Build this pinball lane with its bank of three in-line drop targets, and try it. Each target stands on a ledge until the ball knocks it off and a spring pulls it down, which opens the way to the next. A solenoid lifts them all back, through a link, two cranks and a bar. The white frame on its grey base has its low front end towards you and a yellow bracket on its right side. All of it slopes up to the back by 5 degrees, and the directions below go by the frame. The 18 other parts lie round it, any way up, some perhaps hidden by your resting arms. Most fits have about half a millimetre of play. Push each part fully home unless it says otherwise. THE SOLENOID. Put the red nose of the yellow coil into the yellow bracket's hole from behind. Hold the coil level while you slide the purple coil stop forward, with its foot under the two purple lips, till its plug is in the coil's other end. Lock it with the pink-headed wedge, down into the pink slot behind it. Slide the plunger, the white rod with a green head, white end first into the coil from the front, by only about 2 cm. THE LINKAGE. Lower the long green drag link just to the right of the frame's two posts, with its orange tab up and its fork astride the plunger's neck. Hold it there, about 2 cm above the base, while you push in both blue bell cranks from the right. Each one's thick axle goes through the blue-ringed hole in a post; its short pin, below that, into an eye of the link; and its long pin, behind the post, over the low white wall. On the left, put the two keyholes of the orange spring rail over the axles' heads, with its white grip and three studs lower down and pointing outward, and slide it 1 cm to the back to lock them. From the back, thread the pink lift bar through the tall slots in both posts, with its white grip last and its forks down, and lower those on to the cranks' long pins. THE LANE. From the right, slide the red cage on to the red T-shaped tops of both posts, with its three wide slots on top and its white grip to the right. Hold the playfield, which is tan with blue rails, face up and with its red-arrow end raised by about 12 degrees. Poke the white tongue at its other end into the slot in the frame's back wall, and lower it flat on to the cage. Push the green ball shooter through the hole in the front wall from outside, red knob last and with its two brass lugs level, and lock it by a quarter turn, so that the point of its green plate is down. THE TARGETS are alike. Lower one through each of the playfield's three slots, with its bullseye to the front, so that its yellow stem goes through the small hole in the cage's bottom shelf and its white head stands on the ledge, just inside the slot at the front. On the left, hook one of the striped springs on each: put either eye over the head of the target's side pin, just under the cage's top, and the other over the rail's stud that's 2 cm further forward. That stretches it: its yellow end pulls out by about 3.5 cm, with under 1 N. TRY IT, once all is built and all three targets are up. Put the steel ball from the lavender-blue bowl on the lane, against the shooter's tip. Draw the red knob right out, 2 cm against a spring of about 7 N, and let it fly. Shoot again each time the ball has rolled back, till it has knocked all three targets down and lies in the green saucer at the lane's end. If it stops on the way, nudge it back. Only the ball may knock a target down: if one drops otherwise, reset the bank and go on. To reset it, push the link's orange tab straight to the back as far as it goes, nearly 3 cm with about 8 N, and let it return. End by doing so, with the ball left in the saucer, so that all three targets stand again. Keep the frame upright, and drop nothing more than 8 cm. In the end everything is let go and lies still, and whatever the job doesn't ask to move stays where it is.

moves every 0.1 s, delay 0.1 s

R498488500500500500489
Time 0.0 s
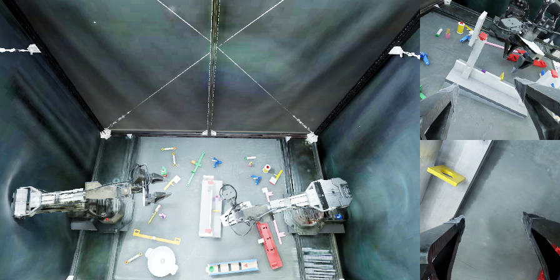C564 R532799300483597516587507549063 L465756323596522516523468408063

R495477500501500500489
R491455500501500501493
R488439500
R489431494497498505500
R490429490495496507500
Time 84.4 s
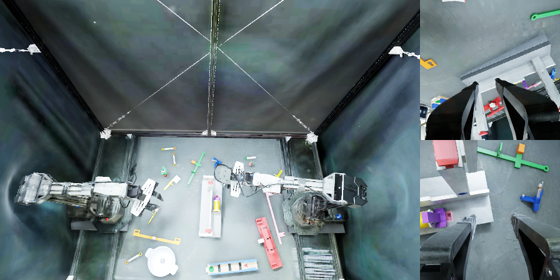C564 R522780340442578526519482597038 L453773306545589502542477588018

R515494538507507507500
R516494537506507507500
R518494536506507508500
R520494535506507508500
R521494533506506508500
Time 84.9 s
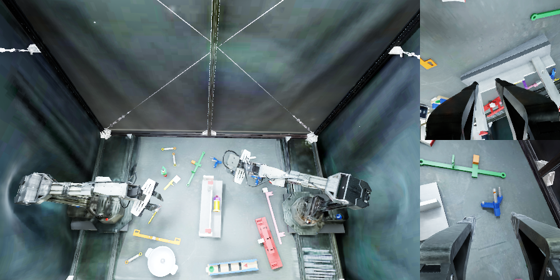C564 R527776358437567540532475591038 L453773306545589502542477588018

R523494531506505508500
R526495530506504508500
R528495529506504508500
R532498524504503508500
R536501520502502508500
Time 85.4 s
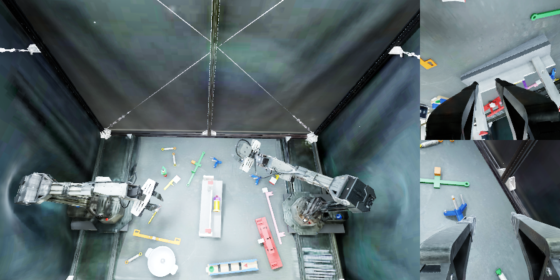C564 R536771373433554551543471586038 L453773306545589502542477588018

R536504515501500507500
R537511506499497505500
R537517497497495504500
R535519492495496504500
R532524485492495503500
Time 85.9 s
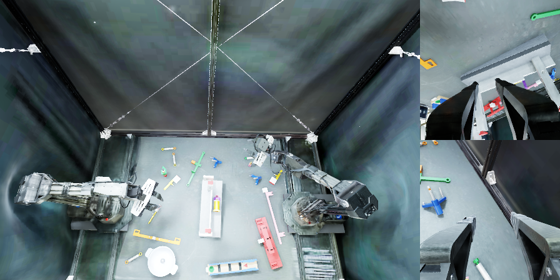C564 R552772380427546551545475586038 L453773306545589502542477588018

R530528478489495503500
R529530475487495503500
R525532471486495503500
R521534469485495504500
R518535467484495504500
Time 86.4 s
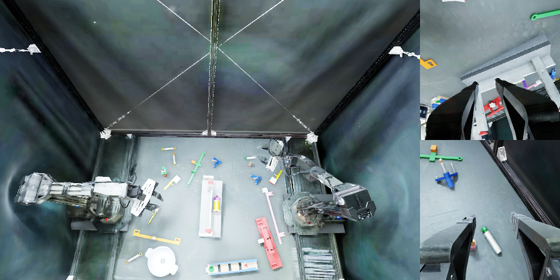C564 R564781373422548540539488591038 L453773306545589502542477588018

R513539473487497504500
R507539480491498503500
R503535485493500502500
R503530489495501501500
R503526491496502500500
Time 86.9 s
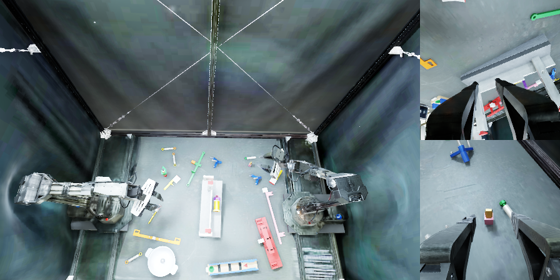C564 R569795366419549531535499594038 L453773306545589502542477588018

R503523491496503500500
R503519491496502500500
R502515491496501500500
R501513490497501500500
R502512490497501500500
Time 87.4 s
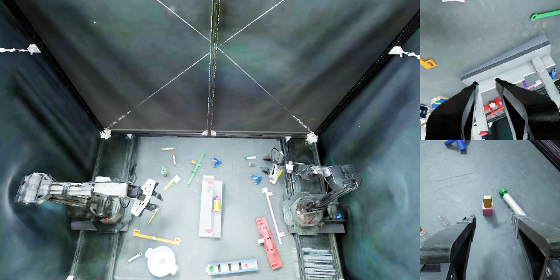C564 R570802367420550533537499593038 L453773306545589502542477588018

R502512490497501500500
R502512490496501499500
R503513490496501499500
R503511490497501499500
R502509489497501500500
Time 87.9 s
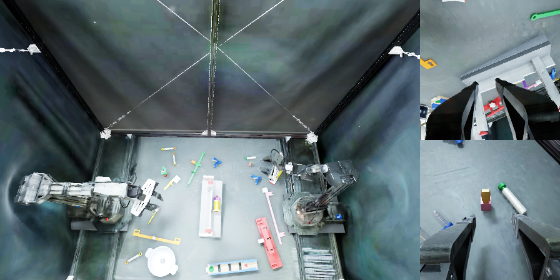C564 R570805367420550533538499593038 L453773306545589502542477588018

R501506489497501500500
R500505490497500500500
R500505490497500500500
R500505490497500500500
R500505490497500500500
R501506490496500500500
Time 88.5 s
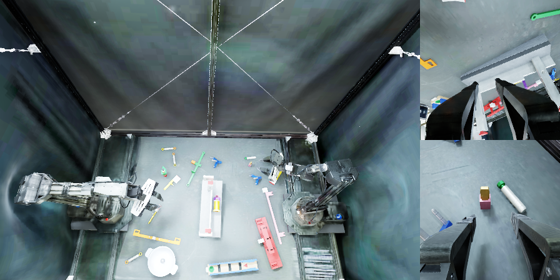C564 R570805367421550534539498592038 L453773306545589502542477588018

R501506490496500500500
R500505489497500500500
R500504490497500500500
R500505490497500500500
R500504489497499500500
R500505489497500500500
R500505489497499500500
R500504490497500500500
R500504490497500500500
R500504490497500500500
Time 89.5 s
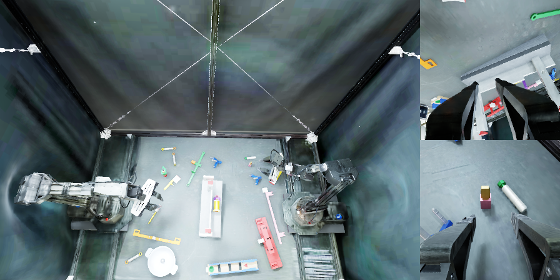C564 R570805367421550534539498592038 L453773306545589502542477588018

R500504490497500500500
R496507492497500500491
R492509494498500500491
R490511494498499500494
R491508495
R492507497
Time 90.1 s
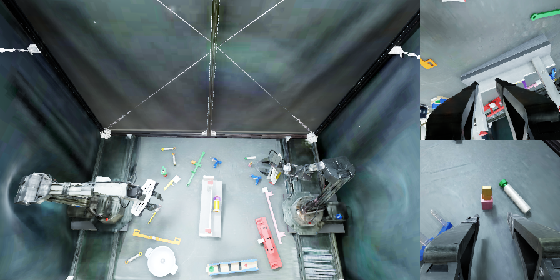C564 R569807367421551534539499592030 L453773306545589502542477588018

R493506496
R492506496
R492506496
R492506496
R495504495
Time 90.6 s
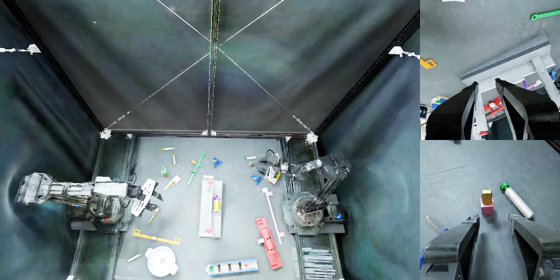C564 R566809368421551534539499592030 L453773306545589502542477588018

R497503494
R498503494
R498502494
R498503493
R498503493
R498502493
R499502493
R499502493
R499502493
R499502494
R498502494
R499502494
R499503493
R499502493
R499503493
R499503493
R499502493
R499503493
R499502493
R499503493
R499502494
R499503493
R499503493
R499503493
R499503493
R499503493
R499502494
R499502494
R499502494
R499502494
R499502494
R500502494
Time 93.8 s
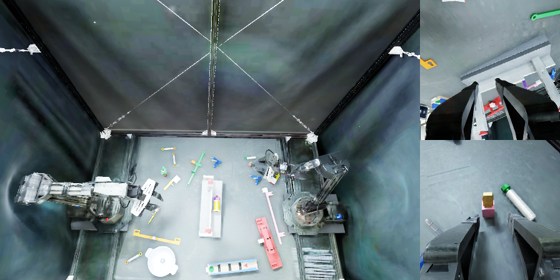C564 R565809368421550534539499592030 L453773306545589502542477588018

R500502495
R500501497
R500501497
R501501497
R501501498
R501501498
R501501497
R501501498
R501501498
R501501498
R501501498
R498503499
R495505501
R493505501
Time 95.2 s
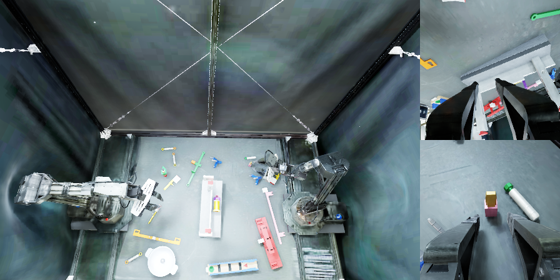C564 R565810367421551533539500592030 L453773306545589502542477588018

R492504504
R493502505
R494502505
R494502505
R493502506
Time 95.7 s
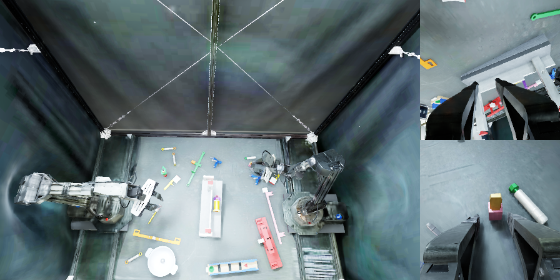C564 R562812367421551533539501592030 L453773306545589502542477588018

R496501504
R498501502
R499501502
R499501502
hold
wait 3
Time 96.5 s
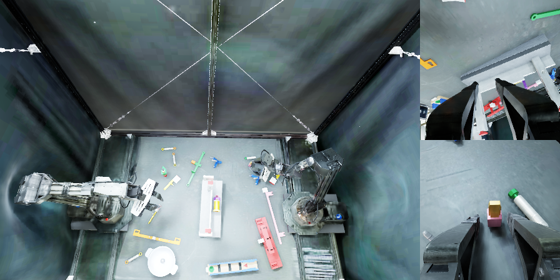C564 R560812368420550533539501592030 L453773306545589502542477588018

R501501500501500499471
R500501500501500500471
R501500501500501500484
R502501501499501500487
R502501500499500500487
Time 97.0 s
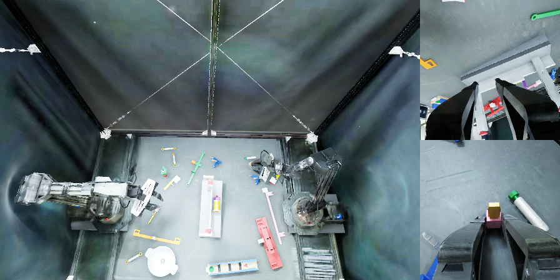C564 R560812369420550533538499592014 L453773306545589502542477588018

R502501500500500499487
R502501500
R502501500
R502501500
R502501499
R502501500
R502501501
R502501500
R502501499
R502501500
R502501500
R502501499
R502501500
R502501500
R502494500
R502488500
R501477502
R501469502502501500490
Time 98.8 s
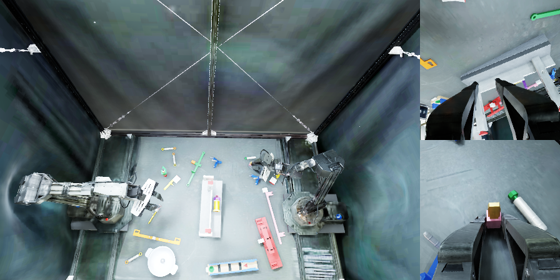C564 R560811369421552533538500592014 L453773306545589502542477588018

R502474509508500494490
R503482515512500488490
R502488517514499485490
R501488520515499484490
R501486520515499484490
